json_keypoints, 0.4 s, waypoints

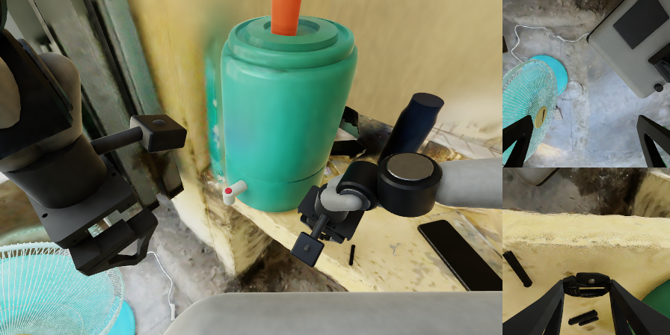R 335 -90 43, 11 -7 -99, 59 81 1, 38. L 217 215 250, 8 -1 -100, -70 -72 -5, 89. Base. Camera 64 59 500, 71 0 -71, 0 -100 0
{"right": {"points": [322.0, -81.5, 161.9, 317.5, -113.3, 42.7, 351.8, -66.4, 43.1]}, "left": {"points": [207.5, 215.8, 369.2, 178.7, 175.5, 247.0, 254.8, 253.9, 252.1]}, "base": [0.0, 0.0, 0.000]}

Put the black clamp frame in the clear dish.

{"right": {"points": [324.4, -84.1, 174.1, 327.2, -108.6, 55.1, 349.7, -77.9, 55.5]}, "base": [-0.1, 0.0, 0.000]}
